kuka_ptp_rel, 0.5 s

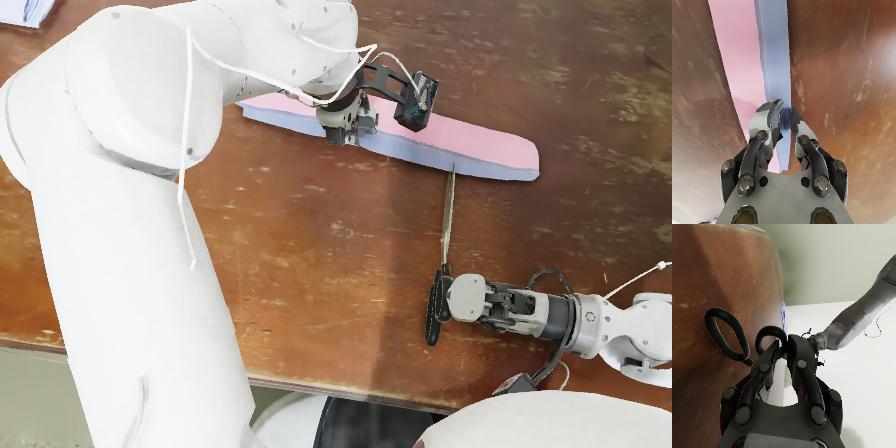R joints -19 -45 -34 -102 -124 38 -11, 243 33 93, 5 100 -4, 11 4 99, 10. L joints -20 -64 54 -72 29 -44 -2, 463 182 50, -4 -31 -95, -99 14 0, 8. Camera 115 221 850, 26 -4 -97, 13 -99 7

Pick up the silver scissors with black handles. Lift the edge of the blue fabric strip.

R: PTP_REL {A1 0.00, A2 0.00, A3 0.00, A4 0.01, A5 0.05, A6 -0.07, A7 -0.04}
R: GRIP(0.0)
L: GRIP(0.0)
